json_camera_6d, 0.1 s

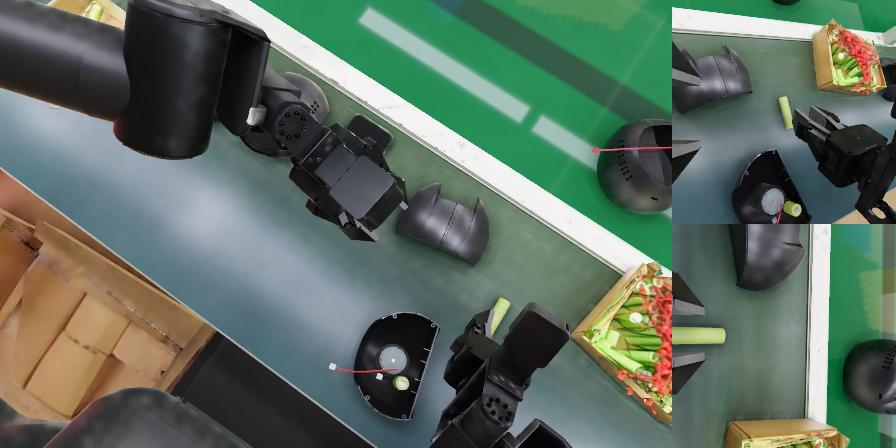R 206 135 751, 36 -35 87, 83 54 -13, 28. L 52 -11 674, 53 45 72, -67 74 3, 42. Camera 833, 0 -23 -97
{"right": {"position": [0.206, 0.135, 0.751], "rotation": [0.421, -0.767, -0.484, 0.833, 0.538, -0.127], "gripper": 0.028}, "left": {"position": [0.052, -0.011, 0.674], "rotation": [0.516, 0.498, -0.697, -0.670, 0.741, 0.034], "gripper": 0.042}}

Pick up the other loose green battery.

{"right": {"position": [0.207, 0.140, 0.773], "rotation": [0.425, -0.768, -0.479, 0.832, 0.540, -0.127], "gripper": 0.027}, "left": {"position": [0.052, -0.012, 0.675], "rotation": [0.516, 0.499, -0.697, -0.670, 0.742, 0.034], "gripper": 0.043}}
